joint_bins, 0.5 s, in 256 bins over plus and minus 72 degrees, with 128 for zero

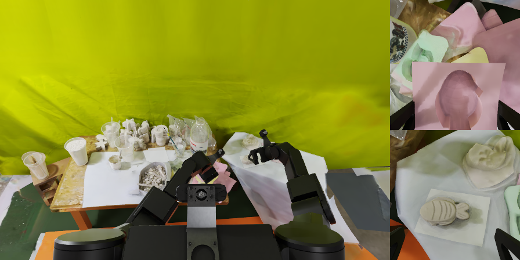R joints -44 28 21 -44 -36 32 48, 627 -328 83, 55 31 -77, 41 -91 -7, 99. L joints 36 7 -33 67 -1 -22 -71, 536 -66 87, 47 -17 -87, -77 -56 -31, 80. Camera -175 36 961, 74 -5 -67, -4 -100 3

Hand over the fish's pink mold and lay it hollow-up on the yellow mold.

127 127 131 128 134 124 125 255 132 129 120 120 130 137 126 178
